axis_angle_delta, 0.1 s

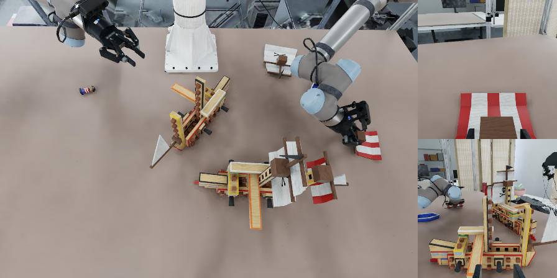R 277 -183 225, 55 76 -34, 81 -58 0, 43. L 511 656 41, 24 83 -50, 96 -28 0, 59. Camera 803 7 704, -42 7 -91, 6 100 5

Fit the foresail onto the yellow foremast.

right position: 0.0 0.0 0.0; gripper: 4.3
left position: 0.0 0.0 0.0; gripper: 5.5
